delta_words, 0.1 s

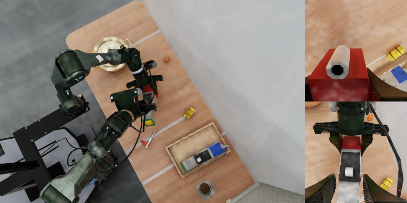R -46 907 176, 29 83 48, 91 -40 13, 35. L -9 1032 254, 38 77 -51, 92 -38 11, 48. Camera 1102, 0 98 20, 100 0 0

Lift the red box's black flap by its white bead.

R down 2 away 1 tipaway 0 open 1 L right 1 up 5 away 1 tipright 1 close 44
